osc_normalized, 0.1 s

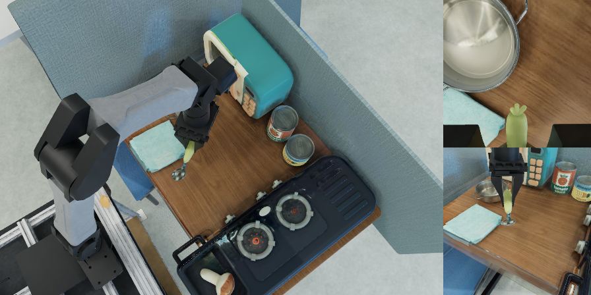R 317 41 57, -5 -1 -100, 55 -84 -2, 18. Camera 226 -214 889, 17 24 -95, 81 -59 0

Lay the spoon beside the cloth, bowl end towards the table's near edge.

[-0.018, -0.038, -0.009, -0.002, -0.001, -0.106, 0.99]
